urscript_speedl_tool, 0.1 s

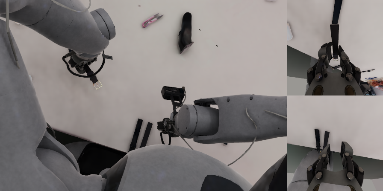R 313 818 54, -1 100 0, 100 1 -5, 34. L 36 813 256, 0 100 0, 82 0 57, 17. Camera 885, 27 94 19, 96 -28 0

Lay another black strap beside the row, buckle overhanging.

speedl(in_tool([-0.008, 0.047, -0.002, 0.07, -0.02, -0.43]), a=5) # right
rq_move(183) # right
speedl(in_tool([-0.096, 0.007, 0.002, 0.01, 0.01, 0.34]), a=5) # left
rq_move(255) # left
